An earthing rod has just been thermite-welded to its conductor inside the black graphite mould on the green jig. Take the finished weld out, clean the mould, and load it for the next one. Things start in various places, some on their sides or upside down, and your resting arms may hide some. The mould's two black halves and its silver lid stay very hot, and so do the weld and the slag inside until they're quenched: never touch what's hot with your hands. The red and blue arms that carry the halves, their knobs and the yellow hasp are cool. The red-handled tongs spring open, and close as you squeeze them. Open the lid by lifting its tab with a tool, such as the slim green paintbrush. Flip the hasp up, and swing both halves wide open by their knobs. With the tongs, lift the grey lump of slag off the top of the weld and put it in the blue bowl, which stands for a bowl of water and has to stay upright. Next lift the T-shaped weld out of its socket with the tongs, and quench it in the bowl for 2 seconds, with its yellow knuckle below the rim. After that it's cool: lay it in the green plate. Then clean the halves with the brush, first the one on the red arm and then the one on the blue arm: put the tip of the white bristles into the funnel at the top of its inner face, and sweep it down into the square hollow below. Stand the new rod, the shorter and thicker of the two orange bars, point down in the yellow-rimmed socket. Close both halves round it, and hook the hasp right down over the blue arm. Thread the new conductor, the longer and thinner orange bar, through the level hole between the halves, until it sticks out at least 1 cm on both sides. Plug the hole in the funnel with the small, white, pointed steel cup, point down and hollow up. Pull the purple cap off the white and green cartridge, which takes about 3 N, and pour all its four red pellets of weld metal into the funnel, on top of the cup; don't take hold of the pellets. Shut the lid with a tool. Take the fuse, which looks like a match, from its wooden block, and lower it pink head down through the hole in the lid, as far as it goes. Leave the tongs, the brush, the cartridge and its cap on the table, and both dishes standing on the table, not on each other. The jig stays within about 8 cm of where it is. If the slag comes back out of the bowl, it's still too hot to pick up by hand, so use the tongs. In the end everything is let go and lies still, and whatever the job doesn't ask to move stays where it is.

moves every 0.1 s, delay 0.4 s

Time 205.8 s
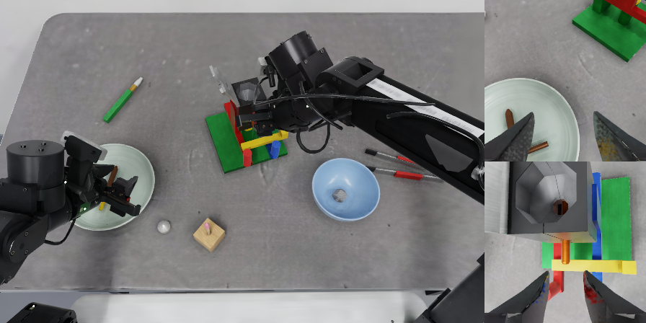C563 R509640343461586533590529531028 L448644320530571563589503454045

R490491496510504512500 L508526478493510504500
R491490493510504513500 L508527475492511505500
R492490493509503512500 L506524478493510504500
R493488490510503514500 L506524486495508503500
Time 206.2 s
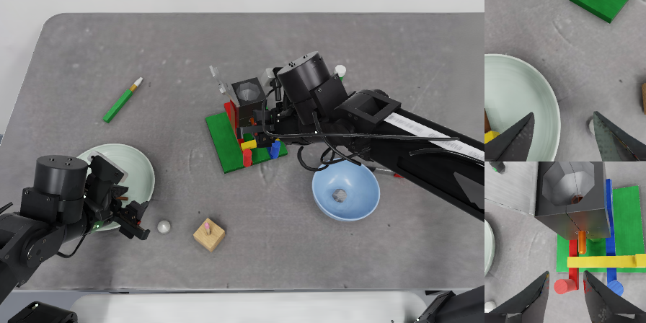C563 R507637340453577544588536532028 L451655313533579552582503443045

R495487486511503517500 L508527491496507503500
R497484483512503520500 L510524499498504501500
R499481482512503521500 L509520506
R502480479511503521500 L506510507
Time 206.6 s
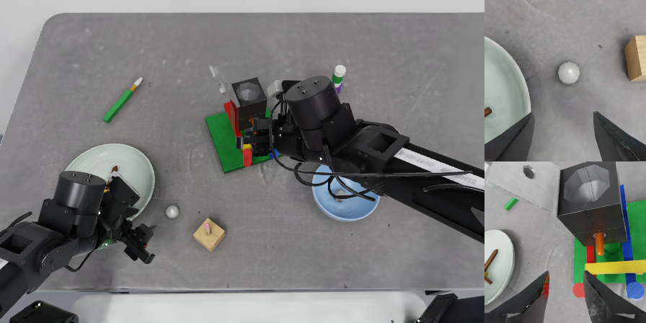C563 R505635337445565553584543534028 L454663306534584542575502434045

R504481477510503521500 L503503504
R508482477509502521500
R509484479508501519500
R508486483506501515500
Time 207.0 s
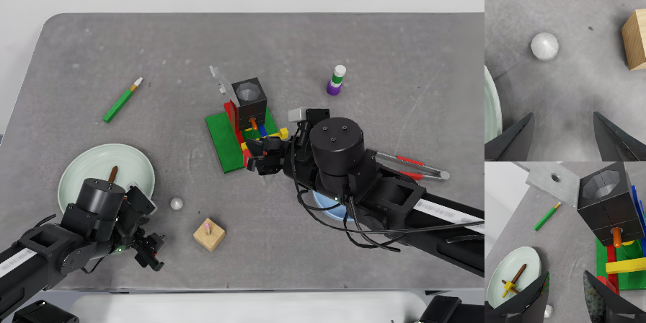C563 R505631329434541563573557538028 L457673304534587536571501430045

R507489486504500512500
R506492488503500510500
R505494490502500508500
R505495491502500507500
